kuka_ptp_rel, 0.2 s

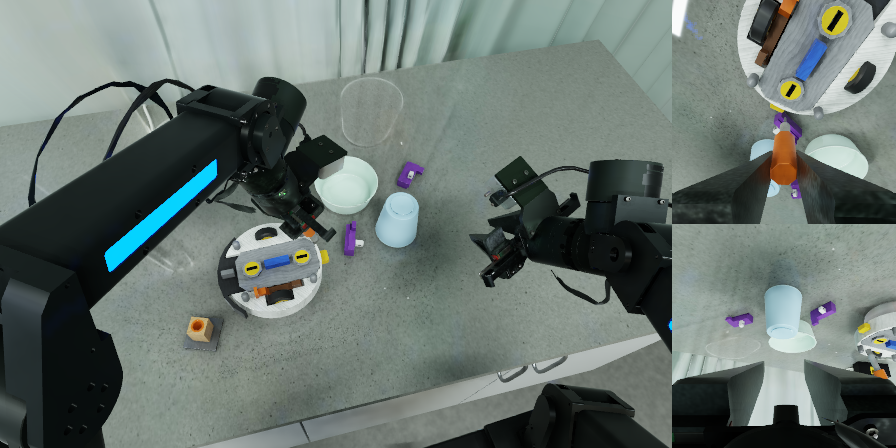R joints -22 54 32 -31 -29 -36, 260 -268 205, 64 26 -73, -40 92 -2, 35. L joints -35 117 98 -57 10 25, 352 -26 184, 6 -27 -96, 88 47 -8, 18. Camera 28 15 713, 50 -15 -85, -26 -96 1

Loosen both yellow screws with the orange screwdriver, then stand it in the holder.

R: PTP_REL {A1 -1.10, A2 -5.29, A3 -2.03, A4 -0.24, A5 4.18, A6 7.63}
R: GRIP(35.9)
L: PTP_REL {A1 -1.83, A2 6.06, A3 10.55, A4 -10.00, A5 -5.17, A6 11.89}
L: GRIP(0.0)
